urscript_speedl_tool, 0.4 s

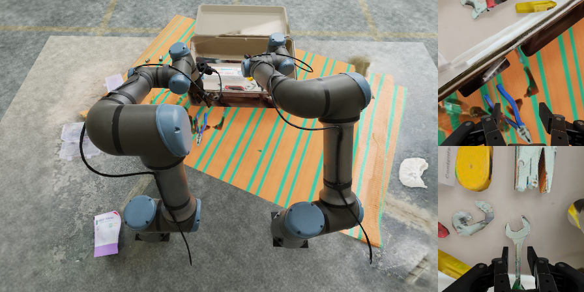R 245 1002 899, 0 100 0, 99 0 13, 31. L -80 900 720, 27 96 -3, 76 -23 -60, 60. Camera 1034, -1 88 48, 100 1 0

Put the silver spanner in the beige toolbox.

speedl(in_tool([0.000, 0.000, 0.000, 0.00, 0.00, 0.00]), a=5) # right
rq_move(255) # right
speedl(in_tool([-0.163, 0.025, 0.116, 0.32, -0.13, -0.77]), a=5) # left
rq_move(80) # left
